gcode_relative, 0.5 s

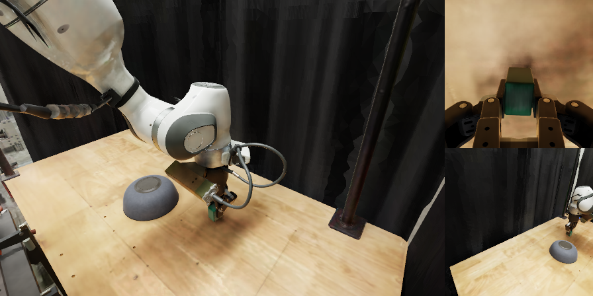R 598 -159 34, 0 0 -100, 1 -100 0, 28. Camera 296 -504 489, 61 63 -49, 71 -70 -2

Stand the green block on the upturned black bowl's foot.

G91 G1 X-22.1 Y50.9 Z65.5 A0.0 B0.0 C0.0 S0.0
